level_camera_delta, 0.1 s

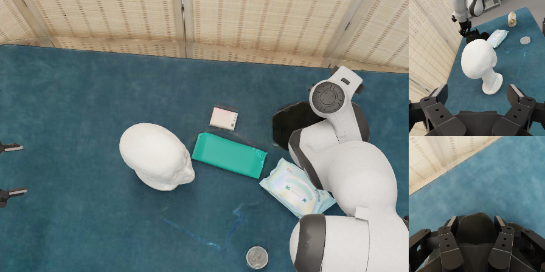R 358 1265 472, 28 91 30, 76 -2 -65, 53. L -393 1012 228, 83 49 27, 4 42 -91, 85. Camera 1377, 0 96 29, 100 0 0

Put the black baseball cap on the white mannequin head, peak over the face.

R505486499502501500461 L500500500500500500500
